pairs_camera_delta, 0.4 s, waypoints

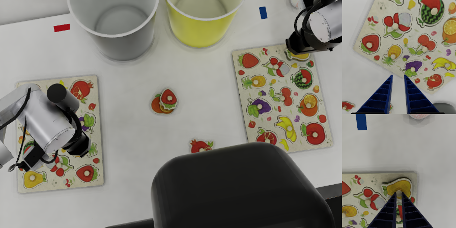R 349 -168 1137, -3 5 100, 99 -16 4, 12. L -227 56 1043, 0 21 98, -67 -73 16, 25. Camera 1112, 0 -21 -98

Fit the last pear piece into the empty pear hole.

R: position x=+1 y=+2 z=+4 rotation rx=+0.0 ry=+0.1 rz=-0.2 grip=-12 | L: position x=-1 y=+0 z=-1 rotation rx=+0.0 ry=+0.3 rz=+1.5 grip=+1
